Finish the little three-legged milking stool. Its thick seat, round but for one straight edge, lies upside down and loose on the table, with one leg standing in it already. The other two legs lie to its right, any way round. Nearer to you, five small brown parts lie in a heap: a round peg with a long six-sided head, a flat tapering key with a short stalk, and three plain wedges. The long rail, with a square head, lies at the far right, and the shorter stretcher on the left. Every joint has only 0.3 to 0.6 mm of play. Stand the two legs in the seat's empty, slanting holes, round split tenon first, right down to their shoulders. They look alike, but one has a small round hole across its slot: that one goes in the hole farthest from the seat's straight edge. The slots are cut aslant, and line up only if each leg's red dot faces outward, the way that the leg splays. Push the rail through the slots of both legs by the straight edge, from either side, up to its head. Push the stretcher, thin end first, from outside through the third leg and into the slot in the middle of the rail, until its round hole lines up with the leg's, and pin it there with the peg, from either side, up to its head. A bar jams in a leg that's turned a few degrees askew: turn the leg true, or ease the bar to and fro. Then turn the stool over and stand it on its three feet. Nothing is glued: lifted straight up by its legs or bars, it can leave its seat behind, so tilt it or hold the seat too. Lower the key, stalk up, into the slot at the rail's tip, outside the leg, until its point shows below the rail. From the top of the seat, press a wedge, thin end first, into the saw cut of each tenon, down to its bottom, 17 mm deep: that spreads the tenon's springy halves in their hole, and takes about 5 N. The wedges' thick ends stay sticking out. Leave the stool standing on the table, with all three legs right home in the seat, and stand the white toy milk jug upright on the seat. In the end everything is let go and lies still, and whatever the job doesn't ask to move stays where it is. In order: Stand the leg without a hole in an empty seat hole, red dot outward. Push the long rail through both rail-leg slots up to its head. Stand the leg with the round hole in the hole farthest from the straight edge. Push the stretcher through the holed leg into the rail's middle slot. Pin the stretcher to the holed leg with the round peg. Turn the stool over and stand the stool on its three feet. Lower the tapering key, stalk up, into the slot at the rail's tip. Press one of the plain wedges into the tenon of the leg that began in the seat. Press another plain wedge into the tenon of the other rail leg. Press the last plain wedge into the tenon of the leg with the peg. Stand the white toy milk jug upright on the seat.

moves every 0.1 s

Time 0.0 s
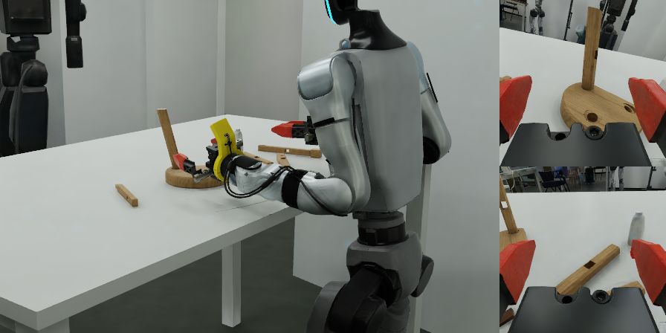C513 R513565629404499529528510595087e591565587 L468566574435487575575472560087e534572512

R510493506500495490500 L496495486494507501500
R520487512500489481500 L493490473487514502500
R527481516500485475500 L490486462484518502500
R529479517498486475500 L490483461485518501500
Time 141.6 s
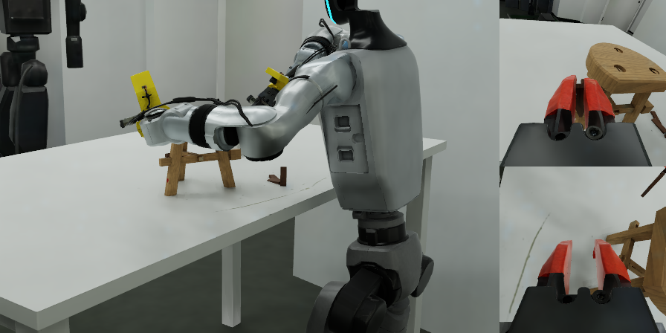C513 R492559561431554452428457555018e539517620 L451550559478509597591467523006e500542492

R461548495517523511500e455548461 L487521531489478484495
R457546498517523512500 L488522531489478484495
R470527503513516510500 L493517519492486489495
R484512509508509506500 L498511508495493494495
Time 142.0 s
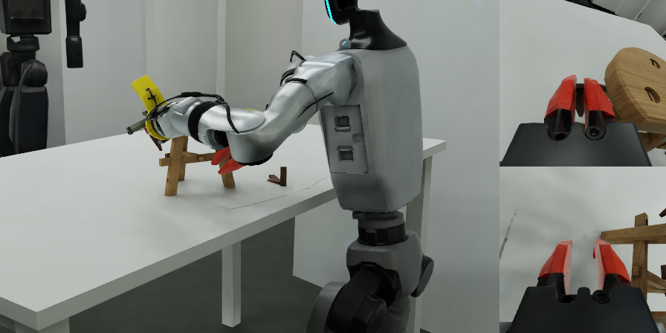C513 R481572558418552477446442561018e527531607 L448556568461524589578458546006e497544495

R495502510504503503500 L499504500498497498495
R500502502 L499498500
L499496500
L499497500
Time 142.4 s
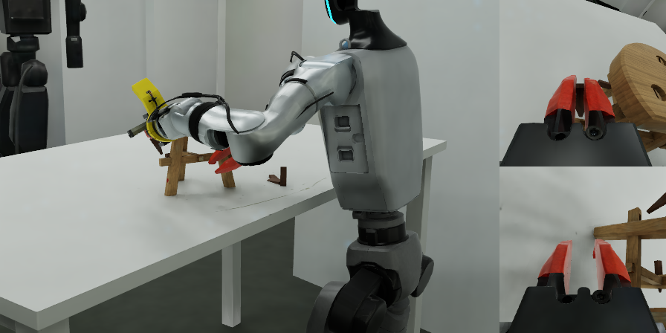C513 R480573559417551479448440561018e527531607 L448557568460525588577457547006e497544495

L499497500
L499497500
L499497500
hold
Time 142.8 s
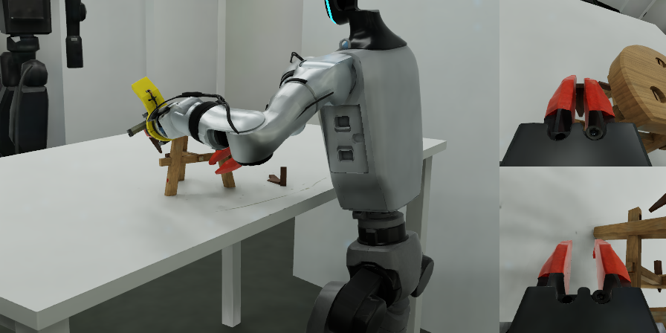C513 R480573559417551479448439560018e527531608 L448556568459525588577457548006e497544495

hold
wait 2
L503501499503499503495
L505501498505497505495
L505500497505497506495
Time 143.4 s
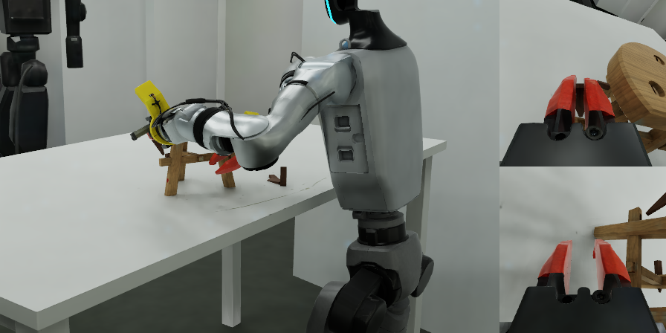C513 R480573559417551479448439560018e527531608 L449557568458521588577456547006e499546495

L504497498505496508495
L504499497506496508495
L505500497506497507495
L505499497505497508495
